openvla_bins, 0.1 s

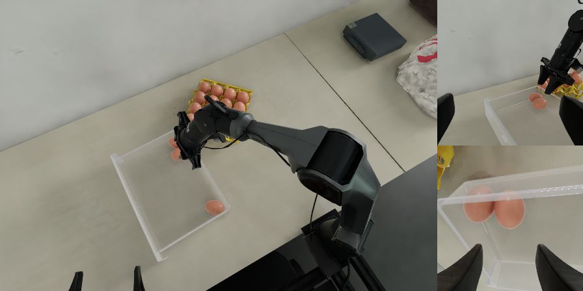R -111 7 702, -45 32 84, 28 94 -20, 49. L -210 250 449, -8 -91 40, 99 -3 12, 99. Camera 755, -1 -39 -92

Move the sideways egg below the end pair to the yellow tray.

126 129 133 128 128 128 124 128 128 128 128 128 128 255
